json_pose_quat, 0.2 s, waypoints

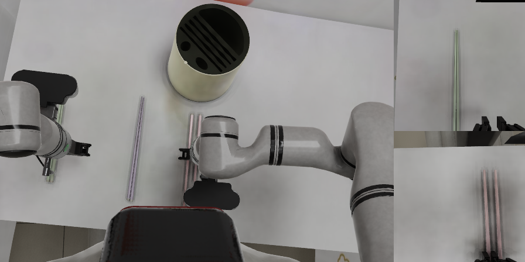R 210 -73 14, 0 0 -100, 8 100 0, 5. L 217 189 91, 0 0 -100, -9 -100 0, 17. Camera 144 11 905, 14 -9 -99, 0 -100 9
{"right": {"position": [0.210, -0.073, 0.014], "rotation": [0.002, 0.042, 0.999, 0.002], "gripper": 0.005}, "left": {"position": [0.217, 0.189, 0.091], "rotation": [0.001, 0.999, -0.046, -0.001], "gripper": 0.017}}

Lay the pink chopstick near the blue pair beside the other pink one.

{"right": {"position": [0.209, -0.072, 0.011], "rotation": [0.001, 0.041, 0.999, 0.003], "gripper": 0.000}}
